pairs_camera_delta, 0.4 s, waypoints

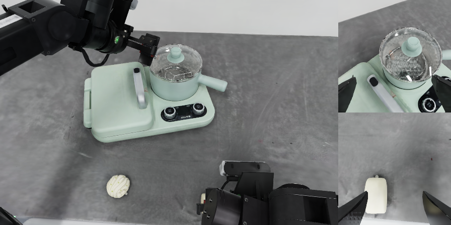R 134 181 510, -3 9 100, 100 2 3, 63. L -74 -157 561, 37 -13 92, 88 38 -30, 86. Camera 616, 0 -60 -80

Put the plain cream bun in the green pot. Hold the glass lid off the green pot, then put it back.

R: position x=-41 y=+30 z=-13 rotation rx=-11.9 ry=+1.4 rz=-2.0 grip=-1 | L: position x=+60 y=-19 z=+41 rotation rx=-5.8 ry=+0.5 rz=+7.3
